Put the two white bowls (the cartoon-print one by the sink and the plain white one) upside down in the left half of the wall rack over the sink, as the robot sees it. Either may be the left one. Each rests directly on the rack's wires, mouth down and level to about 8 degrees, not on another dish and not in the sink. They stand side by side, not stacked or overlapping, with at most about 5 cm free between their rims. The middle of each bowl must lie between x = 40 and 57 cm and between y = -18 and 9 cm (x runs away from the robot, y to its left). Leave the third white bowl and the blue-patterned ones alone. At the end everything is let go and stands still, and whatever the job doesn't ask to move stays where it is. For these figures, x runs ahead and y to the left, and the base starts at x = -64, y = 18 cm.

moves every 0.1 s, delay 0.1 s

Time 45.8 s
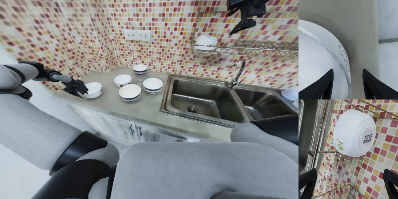C546 R599510389493572569493431572089e613509271 L387601357507599515456517412032e419531280

L499501499499500501475
L499503498499500500495
L499502498
L499502498
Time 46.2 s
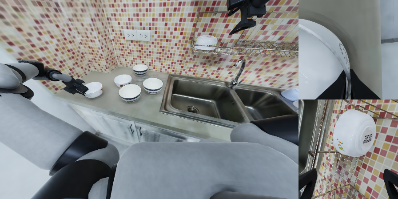C546 R599510389493572569493431572089e613509271 L387601358507599515456517412005e420531281

L499502499
L499501499
L500502499
hold
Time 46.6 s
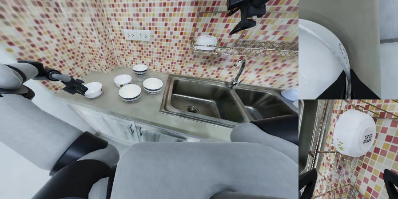C546 R599510389493572569493431572089e613509271 L386601358507599515456517412005e420531281

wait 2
L500494500
L500488500
L507476501505502501496
L514465505512505501496
